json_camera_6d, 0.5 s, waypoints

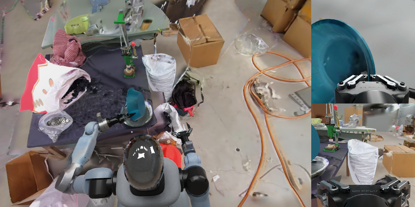R 168 144 1343, -18 -69 70, 98 -20 6, 103. L -148 68 1304, 93 -34 14, 30 48 -82, 7. Camera 1360, -2 -52 -85
{"right": {"position": [0.168, 0.144, 1.343], "rotation": [-0.095, -0.698, -0.710, 0.979, -0.196, 0.063], "gripper": 0.103}, "left": {"position": [-0.148, 0.068, 1.304], "rotation": [-0.215, -0.805, -0.553, 0.300, 0.485, -0.822], "gripper": 0.007}}

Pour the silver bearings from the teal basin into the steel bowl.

{"right": {"position": [0.168, 0.144, 1.343], "rotation": [-0.095, -0.698, -0.710, 0.979, -0.196, 0.063], "gripper": 0.103}, "left": {"position": [-0.149, 0.069, 1.281], "rotation": [0.184, -0.732, -0.657, 0.319, 0.676, -0.664], "gripper": 0.000}}
